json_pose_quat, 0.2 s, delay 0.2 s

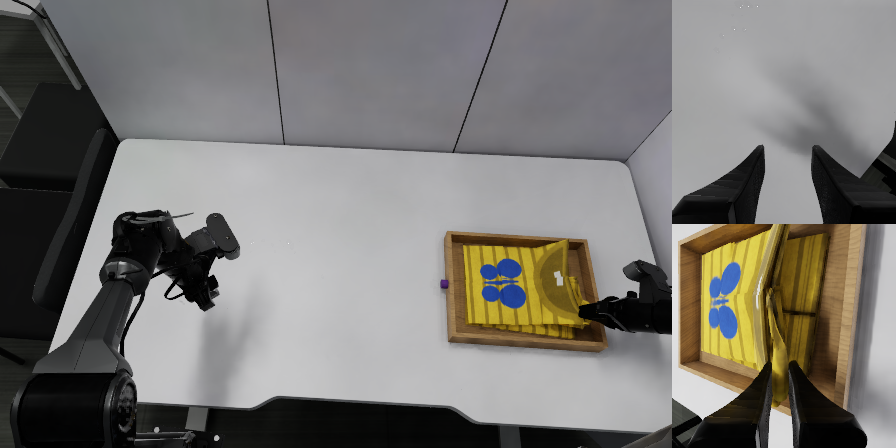R 298 -396 76, 30 52 -80, 7 -85 -52, 12. L 274 294 148, 9 -14 -99, -82 -57 1, 38. Camera -50 50 960, 49 3 -87, 7 -100 0
{"right": {"position": [0.298, -0.396, 0.076], "rotation": [0.275, -0.949, 0.009, -0.155], "gripper": 0.012}, "left": {"position": [0.274, 0.294, 0.148], "rotation": [0.041, 0.882, -0.464, 0.071], "gripper": 0.038}}

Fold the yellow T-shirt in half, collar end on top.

{"right": {"position": [0.298, -0.395, 0.063], "rotation": [0.279, -0.947, 0.007, -0.155], "gripper": 0.025}, "left": {"position": [0.274, 0.294, 0.147], "gripper": 0.039}}
